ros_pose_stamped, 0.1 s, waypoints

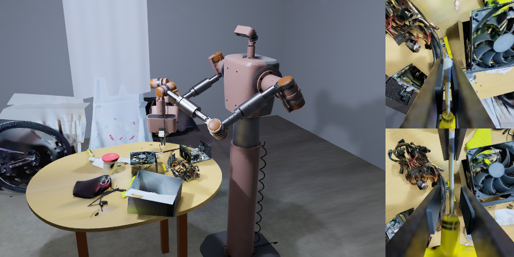R 488 -20 193, 17 40 -90, 93 -38 0, 22. L 513 41 180, -8 -19 -98, 92 -38 0, 6. Camera 950 1673 872, -32 -88 -34, -94 35 0
right_pose: {position: {x: 0.4881, y: -0.0198, z: 0.1933}, orientation: {x: -0.809, y: -0.543, z: -0.187, w: 0.125}}
right_gripper: {position: 0.0223}
left_pose: {position: {x: 0.5132, y: 0.0413, z: 0.1800}, orientation: {x: 0.827, y: 0.552, z: -0.088, w: 0.058}}
left_gripper: {position: 0.0063}

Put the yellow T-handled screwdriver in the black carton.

right_pose: {position: {x: 0.4851, y: -0.0287, z: 0.2101}, orientation: {x: -0.812, y: -0.539, z: -0.186, w: 0.126}}
right_gripper: {position: 0.0218}
left_pose: {position: {x: 0.5126, y: 0.0412, z: 0.1798}, orientation: {x: 0.825, y: 0.556, z: -0.088, w: 0.057}}
left_gripper: {position: 0.0000}
